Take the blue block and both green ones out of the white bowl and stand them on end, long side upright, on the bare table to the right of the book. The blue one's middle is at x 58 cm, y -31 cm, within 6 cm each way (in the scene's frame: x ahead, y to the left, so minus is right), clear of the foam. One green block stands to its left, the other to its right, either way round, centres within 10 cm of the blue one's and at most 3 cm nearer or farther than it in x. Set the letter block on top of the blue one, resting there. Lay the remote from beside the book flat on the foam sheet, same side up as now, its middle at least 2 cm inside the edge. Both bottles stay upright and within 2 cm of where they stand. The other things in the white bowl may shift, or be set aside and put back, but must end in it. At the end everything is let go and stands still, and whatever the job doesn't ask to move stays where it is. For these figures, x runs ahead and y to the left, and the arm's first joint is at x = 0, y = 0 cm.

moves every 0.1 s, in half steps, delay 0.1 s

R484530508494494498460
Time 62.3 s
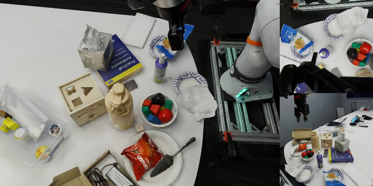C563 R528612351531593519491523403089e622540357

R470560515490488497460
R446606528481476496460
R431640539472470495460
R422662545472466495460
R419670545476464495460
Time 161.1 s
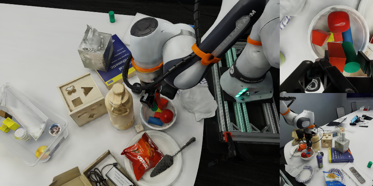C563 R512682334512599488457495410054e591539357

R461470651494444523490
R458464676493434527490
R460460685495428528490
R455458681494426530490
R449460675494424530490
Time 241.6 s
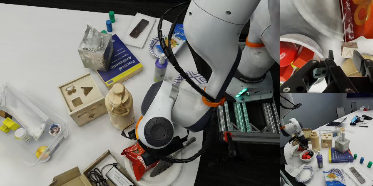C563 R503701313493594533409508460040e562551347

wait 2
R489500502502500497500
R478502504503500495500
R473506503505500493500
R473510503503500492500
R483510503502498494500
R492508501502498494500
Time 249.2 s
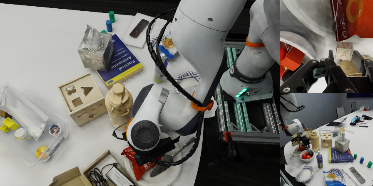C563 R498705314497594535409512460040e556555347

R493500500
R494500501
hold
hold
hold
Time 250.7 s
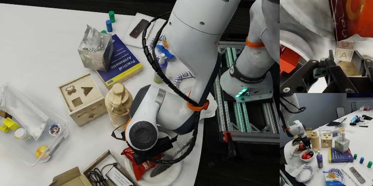C563 R497709316497593536409512461040e554557347

R499510494
R497506493
R497504493
R497502493
R500502493
R499502494
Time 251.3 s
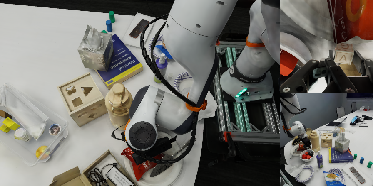C563 R497710316496593536409512460040e553558346

hold
hold
hold
R502500501500500500460
R502500501500500500460
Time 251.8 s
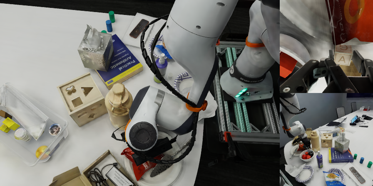C563 R497710315496594535409511460039e553558346

R502500501500500500463
R502500501500500500470
R502500501500500500470
R502500501500500500470
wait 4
R502484497
R506468492
R505452489
R508436486
R511414488
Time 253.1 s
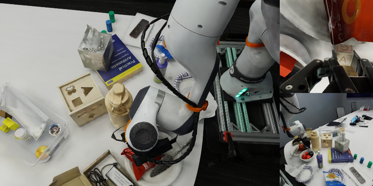C563 R496709314495594535409510460031e554557346

R515398493
R517414500
R519438508
R522464513502500494490
R523480516500500493490
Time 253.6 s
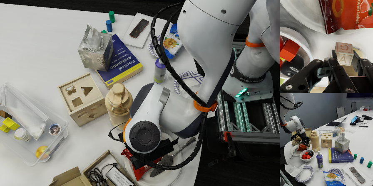C563 R495697311493594534409508460031e560552347

R522484513501500491490
R520484514500500493490
R515482510
R510486507
R507490505
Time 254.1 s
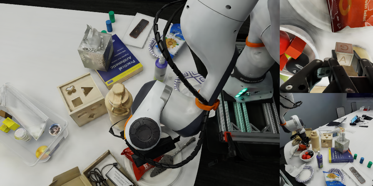C563 R497696312496594534409510460031e562551347

R504496501
hold
R498504499
R497504498
R497504498
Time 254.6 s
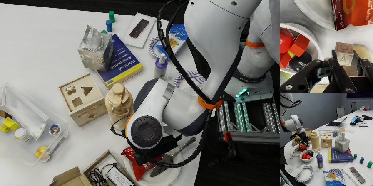C563 R498695313496594535409511460030e563550348

R497504498
R497504498
R497504498
R497504498
R497504498
R497504498
R497504498
R497504498
R497504498
R497502498
R495502497
R494500498
R496500499
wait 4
R517472507500494500490
R537444514498488499490
R561398536496478499490
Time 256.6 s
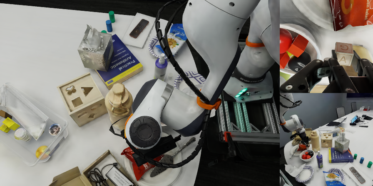C563 R498694312496594534409511459030e568548349

R582358561494468501490
R580344606495466504490
R572346644495468507490
R543380678499476509490
R515414697499484509490
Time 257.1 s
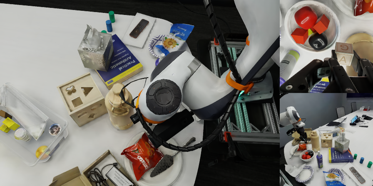C563 R506671326493595530418512444030e590540353

R488454700498488506490
R471482693497492505490
R460500685498492503490
R449506682500492503490
R444506679500492503490
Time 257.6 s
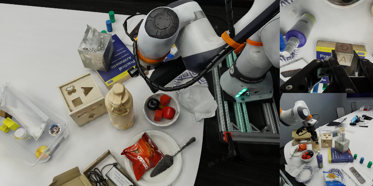C563 R500665360490595529419509442030e604538358

R439508675502490501490
R432510675502490501490
R427510676502490501490
R422514675503492500490
R417518676503492500490
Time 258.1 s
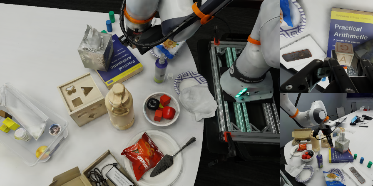C563 R491665393488595528420508440030e595538364

R410524674503486500490
R404530673503482500490
R398542668503476500490
R393550662503470500490
R388558654504466498490
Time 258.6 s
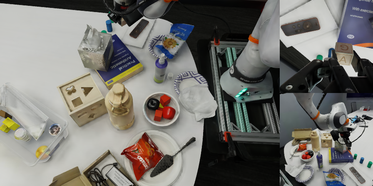C563 R477668426486595528425509434030e578543374

R386562647504466498490
R399568622503470500490
R410574596502472501490
R433580560500480503490
R450584536500488503490
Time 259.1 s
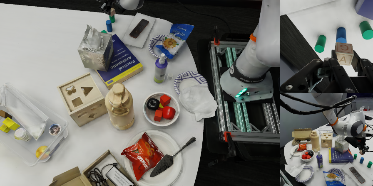C563 R462681452483595528439512422030e559556386

R464572516500492503490
R474560506500494503490
R480534503
R485514504
R488498504
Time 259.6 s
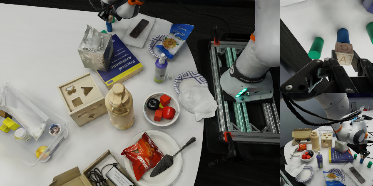C563 R459693453483595527440512421030e552563391

R489492502
R492492501
R493494500
R496496499
hold
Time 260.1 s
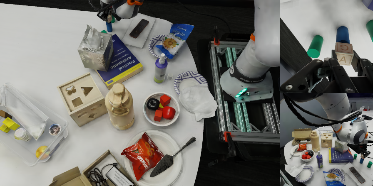C563 R458692454482594527441512420030e551564391

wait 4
R501508498
R501514498
R501520498
R501524498
R501522498
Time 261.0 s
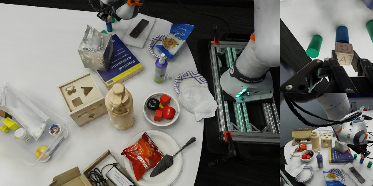C563 R457694453481594527442511420030e551564391

R502518501
R500512503
R502510501
R502510501
R502510501
R502510501
R502510501
R502510501
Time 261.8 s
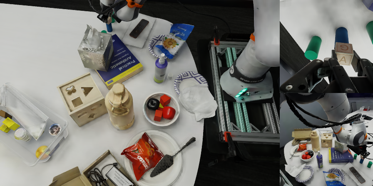C563 R457695453481594527442511419030e550565392

R502510501
R502510501
R503510502
R503506502
R503500502
R502500501498502499520
R502500501498502499520
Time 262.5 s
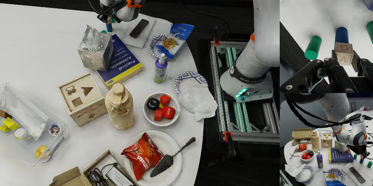C563 R457695453481594527442512419030e550565391

R502500501498502499520
R502498501500502500513
R500492503
R498490503
R499490502
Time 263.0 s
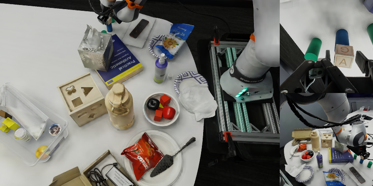C563 R458696453481594527442512419050e550566392

R500492500
R501494498
R504496498
R504496498
R504496498
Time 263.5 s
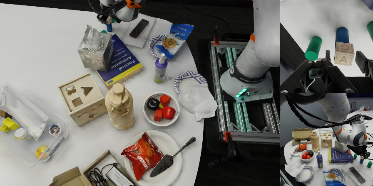C563 R457695454481594528441511420050e550566392

R504496498
R504496498
R507468493
R510442490
R520412485
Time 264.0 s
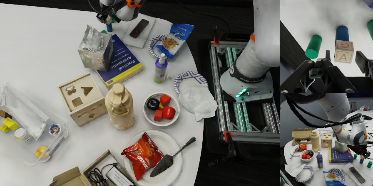C563 R456694454480594528441512420050e551564391

R531392480
R551376477
R567368479
R558406480495498497500
R546448481494496498500
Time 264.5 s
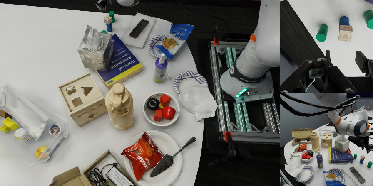C563 R460673454481593530440513421050e560555387

R528486478494496498500
R515510479493496500500
R507516483493496500500
R504512488493496500500
R500506493
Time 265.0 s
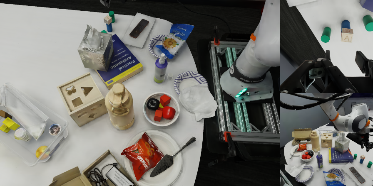C563 R465669452482594528441512420050e566550384

hold
hold
hold
hold
hold
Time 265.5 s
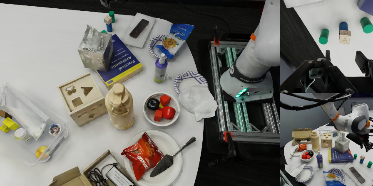C563 R465669451481595527441511420050e566550384

hold
hold
hold
hold
hold
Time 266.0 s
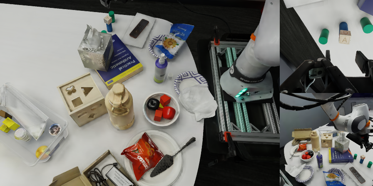C563 R465669451481595527441511420050e566550384

hold
hold
hold
hold
hold
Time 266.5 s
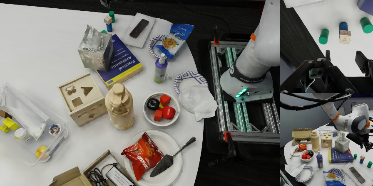C563 R465669451481595527441511420050e566550384

done
